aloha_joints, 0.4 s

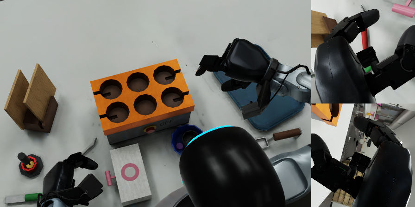R joints -13 -102 26 -22 2 -19 -28, 269 -144 192, 39 37 -84, 50 68 53, 61, tips 9 50 134, 8 119 134, -36 41 63. L joints 19 28 19 -27 15 9 -40, 195 176 62, -10 -70 -71, -99 14 -1, 47, tips 1 -59 132, 1 -112 133, -41 -45 60. Camera -69 135 950, 40 -17 -90, -39 -92 0
[0.339, 0.493, 0.331, -0.478, 0.256, 0.159, -0.706, 0.49, 0.001, -0.059, 0.132, 0.001, -0.112, 0.133, -0.041, -0.045, 0.060, -0.232, -1.775, 0.457, -0.388, 0.040, -0.330, -0.482, 0.63, 0.009, 0.050, 0.134, 0.008, 0.119, 0.134, -0.036, 0.041, 0.063]

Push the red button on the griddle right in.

[0.339, 0.493, 0.331, -0.478, 0.256, 0.159, -0.706, 0.56, 0.001, -0.060, 0.132, 0.001, -0.111, 0.133, -0.041, -0.045, 0.060, -0.233, -1.776, 0.451, -0.360, 0.054, -0.360, -0.487, 0.60, 0.009, 0.050, 0.134, 0.008, 0.119, 0.134, -0.036, 0.041, 0.063]
